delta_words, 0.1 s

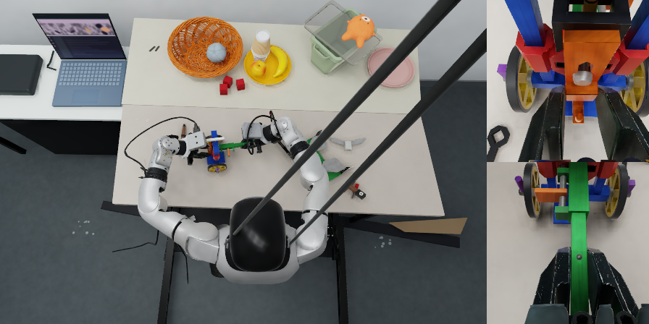R 7 967 377, -74 66 -11, -14 0 99, 11. L -114 980 359, 72 68 15, 19 1 -98, 22. Camera 1046, 1 95 31, 100 -1 0

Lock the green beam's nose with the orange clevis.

R left 5 up 1 near 3 ccw 1 tipleft 1 close 11 L right 8 cw 2 close 22
